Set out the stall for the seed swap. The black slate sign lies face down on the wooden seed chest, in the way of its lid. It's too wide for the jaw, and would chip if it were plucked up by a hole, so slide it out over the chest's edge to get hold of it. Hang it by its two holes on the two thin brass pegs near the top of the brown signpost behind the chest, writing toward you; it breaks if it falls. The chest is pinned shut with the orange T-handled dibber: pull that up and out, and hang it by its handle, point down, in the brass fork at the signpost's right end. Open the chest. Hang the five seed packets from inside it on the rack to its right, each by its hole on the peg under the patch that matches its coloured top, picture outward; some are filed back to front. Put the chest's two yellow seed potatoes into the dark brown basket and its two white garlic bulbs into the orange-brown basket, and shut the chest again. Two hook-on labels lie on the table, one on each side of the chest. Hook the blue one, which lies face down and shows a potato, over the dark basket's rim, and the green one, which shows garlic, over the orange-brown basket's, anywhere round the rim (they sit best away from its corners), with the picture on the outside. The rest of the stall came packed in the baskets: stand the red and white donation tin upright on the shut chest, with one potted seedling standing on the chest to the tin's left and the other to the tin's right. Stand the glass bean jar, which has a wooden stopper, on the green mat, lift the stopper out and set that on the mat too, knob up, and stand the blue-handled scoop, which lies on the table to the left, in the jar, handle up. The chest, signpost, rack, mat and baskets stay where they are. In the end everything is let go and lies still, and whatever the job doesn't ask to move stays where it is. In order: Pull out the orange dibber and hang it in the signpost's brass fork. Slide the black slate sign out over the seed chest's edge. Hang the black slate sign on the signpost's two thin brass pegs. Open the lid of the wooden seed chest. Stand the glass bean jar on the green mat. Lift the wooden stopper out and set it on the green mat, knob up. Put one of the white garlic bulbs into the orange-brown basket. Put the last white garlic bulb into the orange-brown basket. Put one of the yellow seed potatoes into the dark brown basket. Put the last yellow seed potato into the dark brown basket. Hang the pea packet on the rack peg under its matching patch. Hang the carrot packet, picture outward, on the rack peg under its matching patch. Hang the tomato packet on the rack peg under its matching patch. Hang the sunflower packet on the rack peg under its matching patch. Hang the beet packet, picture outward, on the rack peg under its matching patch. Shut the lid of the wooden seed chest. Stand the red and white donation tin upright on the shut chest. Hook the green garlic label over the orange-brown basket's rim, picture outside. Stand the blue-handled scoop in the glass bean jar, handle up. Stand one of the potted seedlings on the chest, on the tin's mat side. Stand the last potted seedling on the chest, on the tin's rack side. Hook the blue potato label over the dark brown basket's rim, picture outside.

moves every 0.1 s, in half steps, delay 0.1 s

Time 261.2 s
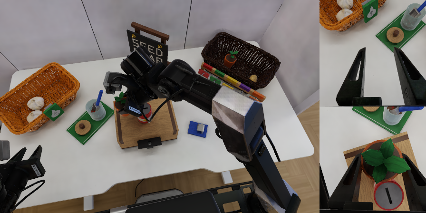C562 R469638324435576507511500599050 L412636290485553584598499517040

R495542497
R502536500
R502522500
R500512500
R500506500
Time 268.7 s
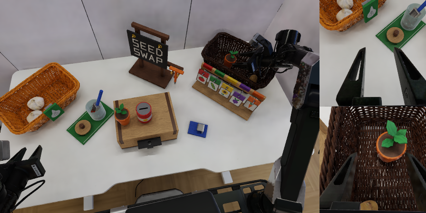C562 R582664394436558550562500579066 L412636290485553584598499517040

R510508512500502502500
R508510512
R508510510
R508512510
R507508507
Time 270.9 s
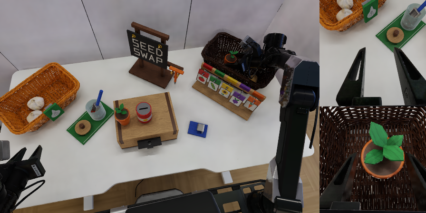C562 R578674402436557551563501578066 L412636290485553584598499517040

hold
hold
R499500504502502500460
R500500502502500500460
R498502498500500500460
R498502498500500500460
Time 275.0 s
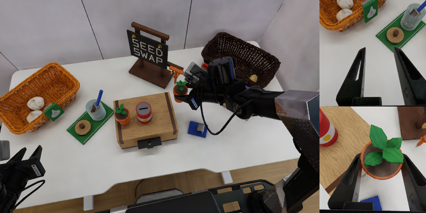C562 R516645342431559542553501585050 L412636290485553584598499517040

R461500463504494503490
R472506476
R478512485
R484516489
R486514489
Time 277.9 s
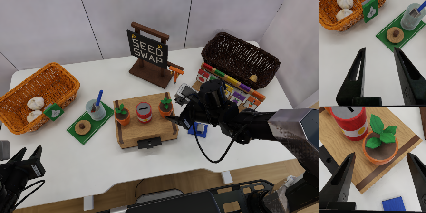C562 R510648328428557540549500587071 L412636290485553584598499517040

R560526486494494491500
R557530491494496491500
R557538493496492489500
R558544494495494487500
R558544494493494486500
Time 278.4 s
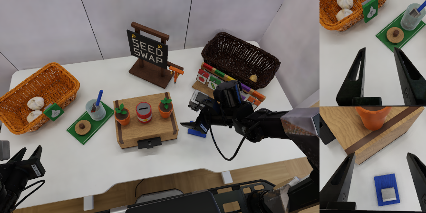C562 R524656325432565532541498591071 L412636290485553584598499517040

R559548492491492486500
R557546493492494488500
R557546491492492488500
R557546491492492488500
R553544492490496488500
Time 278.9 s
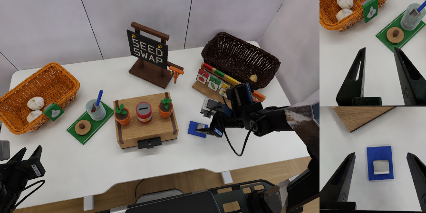C562 R537666324437574524533497595071 L412636290485553584598499517040

R534528495493498493500
R526522495495498495500
R526520495497496495500
R528522493495496495500
R522518494495498497500
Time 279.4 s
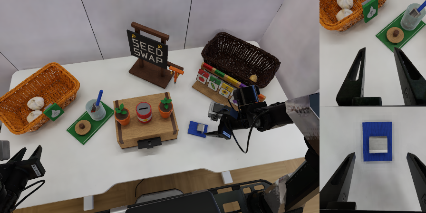C562 R545673323442579519529498596071 L412636290485553584598499517040

R517514495496498497500
R515512497
R513510497496498497500
R513510497
R513510497498498498500
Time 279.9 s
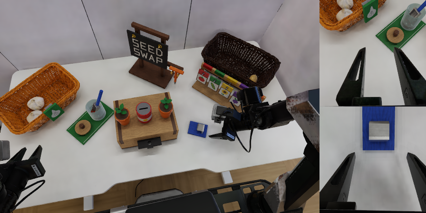C562 R549677321443581516526500596071 L412636290485553584598499517040

R510508500
R504504499
hold
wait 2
R492516500
R485528501498500498500
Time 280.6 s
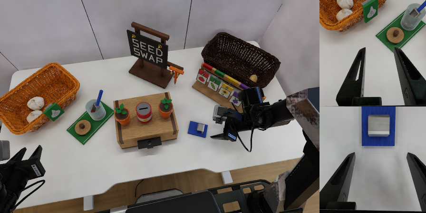C562 R551678322444581515526500597071 L412636290485553584598499517040

R482532498
R484526499
R488520500
R490518498
R490516500
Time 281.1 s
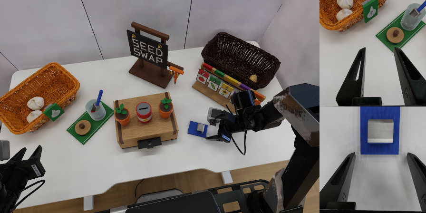C562 R547684322444582515526500597071 L412636290485553584598499517040

R492514500
R492514500
R492514498
R495510497
R498504498
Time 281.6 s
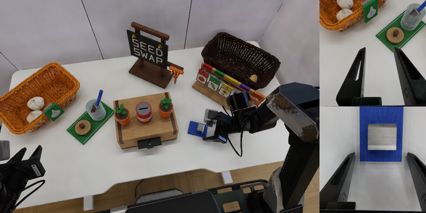C562 R545687322444582514526501597071 L412636290485553584598499517040

hold
hold
R500500500500502500460
R500500500500502500460
R500500500500500500460
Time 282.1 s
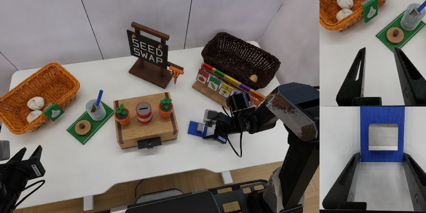C562 R545687322444582514526501596055 L412636290485553584598499517040

R500500500500500500460
R500500500500500500460
R500500500500500500460
R503458496
R506418491
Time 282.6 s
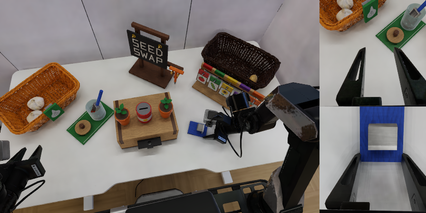C562 R546687321445582513526502596053 L412636290485553584598499517040

R508384489
R511374488508500502490
R519374486508498500490
R522374490509496498490
R537390520511492488490
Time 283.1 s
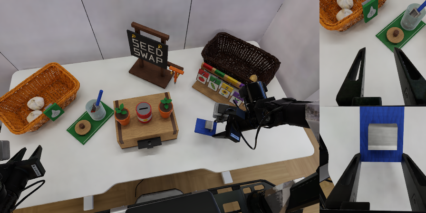C562 R549662315446583511524503597053 L412636290485553584598499517040

R548406544515486478490
R549434561513486474490
R544456564511488474490
R531474549508492481490
R531480549508490481490
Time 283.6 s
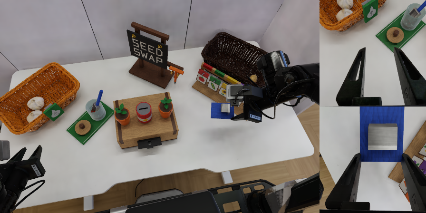C562 R559645325462591514511489599053 L412636290485553584598499517040

R539482557509486475490
R531486549508490483490
R530488551508490483490
R539490557509486475490
R530490551508490481490
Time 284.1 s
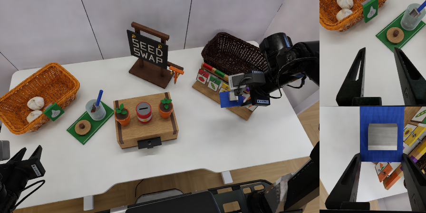C562 R568642336479596517496482598053 L412636290485553584598499517040

R529494549506490481490
R537494559509486475490
R528494551509490484490
R531498549508490483490
R537498557509486475490
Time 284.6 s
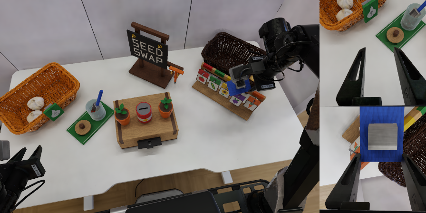C562 R576641348495597522482477596053 L412636290485553584598499517040

R530496551508492481490
R530500551506490481490
R537498559509486475490
R530498551510490482490
R530498551508490481490
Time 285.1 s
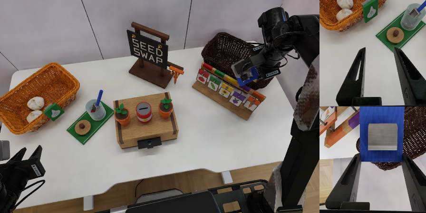C562 R584641361511595528466477591053 L412636290485553584598499517040

R539496561511486478490
R532496551510490482490
R532500551508492481490
R537498561511486476490
R532498551510490482490
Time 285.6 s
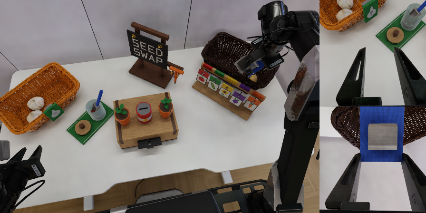C562 R592641373525589537451479585053 L412636290485553584598499517040

R533500550508492481490
R539496561511486476490
R532498553510490482490
R535500550508492481490
R539496559511486476490
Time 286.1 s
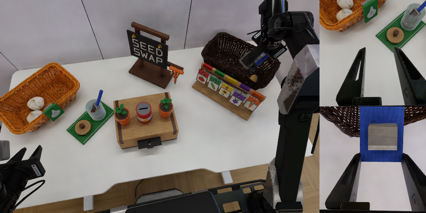C562 R600641386537581546439484577053 L412636290485553584598499517040

R532498551510490482490
R535502548510490482490
R539500559511486476490
R536502546508492481490
R536506546508492481490
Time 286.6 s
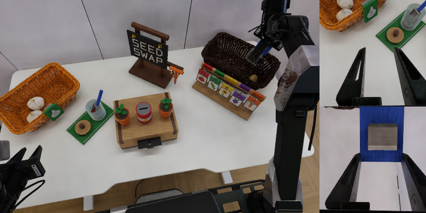C562 R608641399545569556427492568053 L412636290485553584598499517040

R532502551508488479490
R533504548510490482490
R525502530508496489490
R514516511
R507522506500500498490
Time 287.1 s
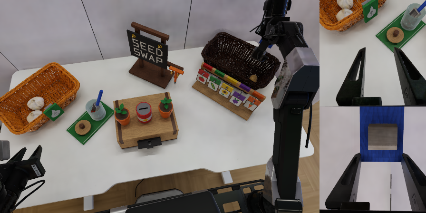C562 R614643409549559563422499562053 L412636290485553584598499517040

R505522503501498496490
R506514501
R506508499
R508506502
R508506502
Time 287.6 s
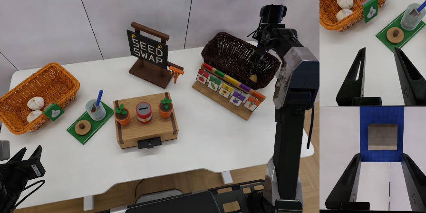C562 R614649410550559564421500561053 L412636290485553584598499517040

R507506504
R505506503502500498490
R505502503
R504502499
R504492499
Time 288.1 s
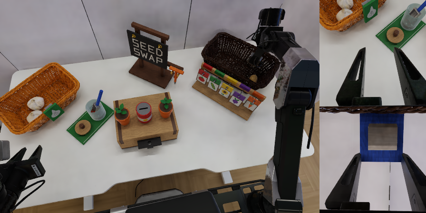C562 R614652410550558564421500561053 L412636290485553584598499517040

R504490501
R506490501
R506492501
R504492501
R502494500
